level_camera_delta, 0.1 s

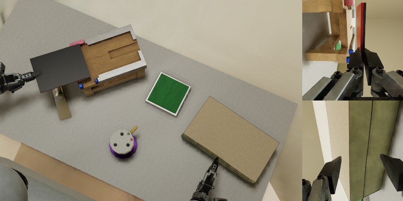R 205 1283 104, 39 42 82, -18 91 -38, 59. L -366 1207 393, 93 7 35, 6 -100 2, 5. Camera 1380, 0 97 24, 100 0 0

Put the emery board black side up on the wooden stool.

R500500500500500500501 L499501497499500500495
